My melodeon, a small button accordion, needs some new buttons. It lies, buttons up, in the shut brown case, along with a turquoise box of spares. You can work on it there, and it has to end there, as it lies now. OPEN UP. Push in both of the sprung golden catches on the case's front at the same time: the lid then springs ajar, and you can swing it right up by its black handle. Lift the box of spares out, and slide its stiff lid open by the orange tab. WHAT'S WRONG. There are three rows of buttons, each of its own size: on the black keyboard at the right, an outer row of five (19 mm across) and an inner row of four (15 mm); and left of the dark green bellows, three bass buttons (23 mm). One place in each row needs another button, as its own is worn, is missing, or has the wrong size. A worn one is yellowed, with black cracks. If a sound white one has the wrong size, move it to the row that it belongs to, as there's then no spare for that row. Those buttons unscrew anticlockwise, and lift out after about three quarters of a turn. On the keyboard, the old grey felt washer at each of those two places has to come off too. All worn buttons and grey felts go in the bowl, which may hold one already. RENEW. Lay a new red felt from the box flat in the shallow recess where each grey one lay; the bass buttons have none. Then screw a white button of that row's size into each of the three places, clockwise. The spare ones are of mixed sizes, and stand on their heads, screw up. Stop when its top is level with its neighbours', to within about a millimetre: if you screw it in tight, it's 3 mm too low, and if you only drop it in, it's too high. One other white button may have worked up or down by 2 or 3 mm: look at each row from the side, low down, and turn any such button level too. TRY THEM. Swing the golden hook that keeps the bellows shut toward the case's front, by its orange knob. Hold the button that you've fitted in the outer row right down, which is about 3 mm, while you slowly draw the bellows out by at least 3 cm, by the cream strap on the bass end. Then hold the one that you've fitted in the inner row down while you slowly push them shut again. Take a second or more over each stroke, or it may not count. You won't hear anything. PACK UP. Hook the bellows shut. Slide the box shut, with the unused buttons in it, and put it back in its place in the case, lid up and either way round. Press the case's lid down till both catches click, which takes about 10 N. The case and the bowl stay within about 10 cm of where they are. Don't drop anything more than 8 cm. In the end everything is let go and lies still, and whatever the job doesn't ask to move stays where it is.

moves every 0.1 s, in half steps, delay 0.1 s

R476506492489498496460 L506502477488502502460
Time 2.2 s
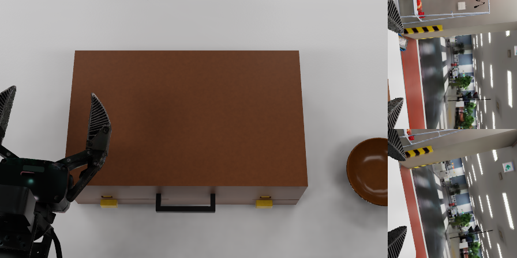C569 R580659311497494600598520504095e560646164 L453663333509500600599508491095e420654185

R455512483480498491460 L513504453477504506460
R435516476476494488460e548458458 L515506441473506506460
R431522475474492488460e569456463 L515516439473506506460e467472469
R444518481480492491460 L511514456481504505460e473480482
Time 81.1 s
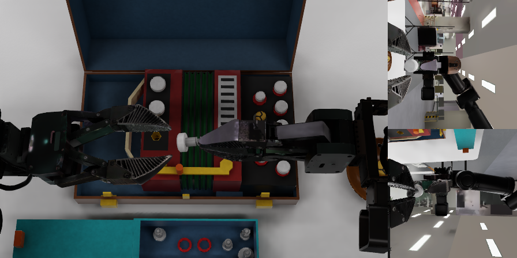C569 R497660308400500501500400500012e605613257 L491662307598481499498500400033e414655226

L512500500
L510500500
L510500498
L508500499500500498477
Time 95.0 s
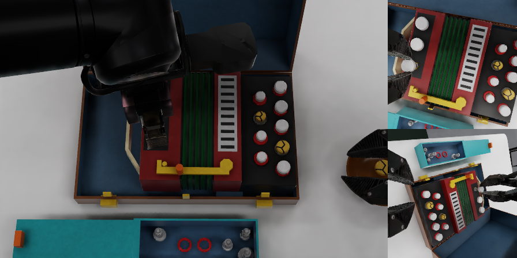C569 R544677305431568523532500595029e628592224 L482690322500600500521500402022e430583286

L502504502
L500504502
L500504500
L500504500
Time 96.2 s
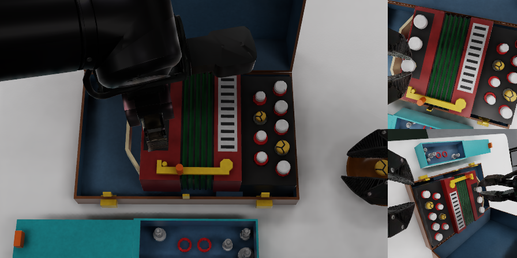C569 R544677305431568523532500595029e628592224 L482692322500600500522500402022e430585286

L502504500
L502504500
L502504500
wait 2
L502504500
L502504500
L500500500
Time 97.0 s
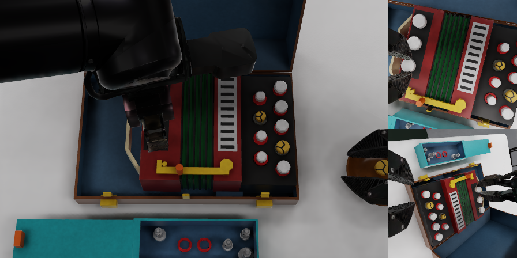C569 R544677305431568523532500595029e628592224 L482692322500600500521500402022e430584286

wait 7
L500500500500528500490
L500500500500558500490
L500500500502572500490
L500500500502576500490
L502500498502576500490e479482493
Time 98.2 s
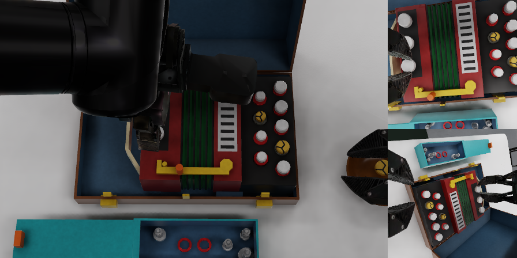C569 R544677305431568523532500595029e628592224 L482693322500600500481500402022e428579285

L502500498500576500490e477490494
L502500498500572500490
L502500498500570500490
L502500498500568500490
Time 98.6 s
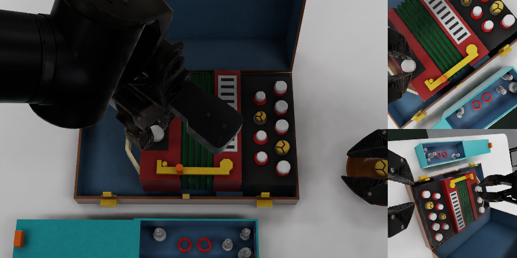C569 R544677305431568523532500595029e628592224 L482693322499600501428500431022e425576284

L502500498500564500490e488508498
L502500498498562500490e490514500
L502502498498560498490
L502500498498562498490
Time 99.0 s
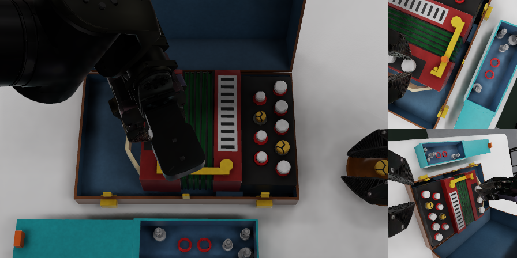C569 R544677305431568523532500595029e628592224 L482692322500600501404500472022e425577284

L502502498500562500490
L501502496500562500490
L501502496498564500490e517520505
L501502496498566500490e519526505
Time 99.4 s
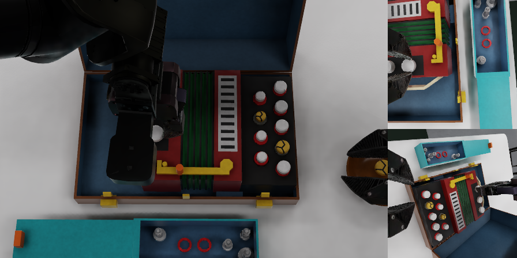C569 R544677305431568523532500595029e628592224 L482692322500600501402499520022e428578285

L503504495498566498490
L503502495498560500490
L503500495498554500490
L503500495498550500490e511516502
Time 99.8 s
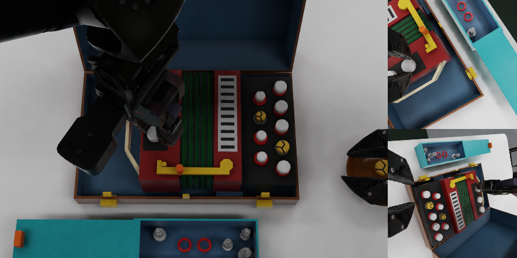C569 R544677305431568523532500595029e628592224 L482693322500600501421500561022e432580286

L503500495500546500490e502518502
L503504495500542498490
L503502495498544500490
L501500496498546500490
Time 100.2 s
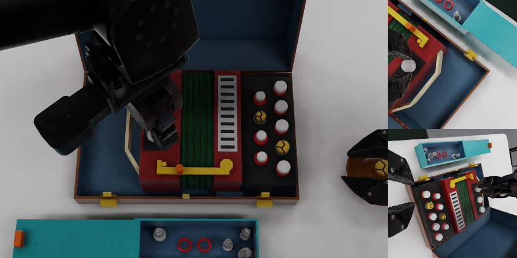C569 R544677305431568523532500595029e628592224 L482693322501600500441500581022e434581286

L501498496500546500490e494496499
L501500494500548500490e488494498
L501502494500552500490
L501500494500556500490
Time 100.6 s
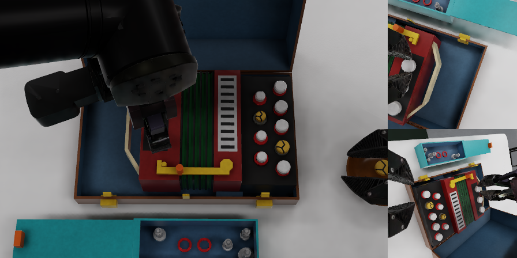C569 R544677305431568523532500595029e628592224 L482693322500600500478500597022e433579286

L499500494500558500490
L497500494500564500490
L497500494498568500490e479484495
L495500497498570500490e475488494
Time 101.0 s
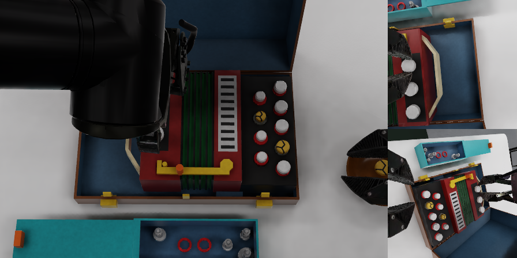C569 R544677305431568523532500595029e628592224 L483693322500600500518500598022e432575285

L497502496498572500490
L495500497500572500490
L495500497500572500490
L495500497498568500490
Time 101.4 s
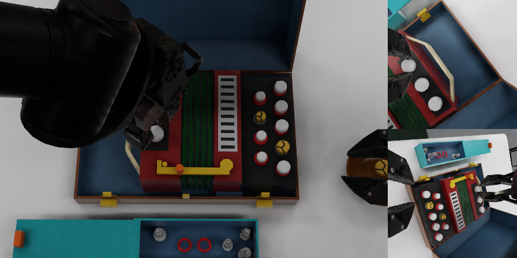C569 R544677305431568523532500595029e628592224 L482693322500600501570499571022e428572284

L496500499498564500490e486508498
L496500499500562500490e492510501
L498502498498560498490
L496502501498562500490
